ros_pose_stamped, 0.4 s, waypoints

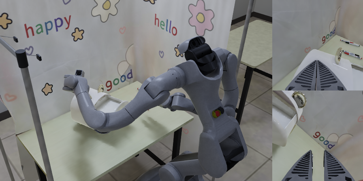R 440 -38 193, 92 -12 -37, 17 -72 67, 38. L 620 242 251, 52 -55 -66, -73 -69 0, 0. Camera -794 1015 1332, 63 -53 -56, -64 -77 0
right_pose: {position: {x: 0.4404, y: -0.0380, z: 0.1932}, orientation: {x: 0.781, y: 0.275, z: 0.499, w: 0.255}}
right_gripper: {position: 0.0381}
left_pose: {position: {x: 0.6203, y: 0.2423, z: 0.2510}, orientation: {x: 0.836, y: -0.360, z: 0.381, w: 0.162}}
left_gripper: {position: 0.0000}

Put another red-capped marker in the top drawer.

right_pose: {position: {x: 0.5393, y: -0.1419, z: 0.1401}, orientation: {x: 0.836, y: 0.267, z: 0.423, w: 0.227}}
right_gripper: {position: 0.0375}
left_pose: {position: {x: 0.6203, y: 0.2424, z: 0.2510}, orientation: {x: 0.836, y: -0.360, z: 0.381, w: 0.163}}
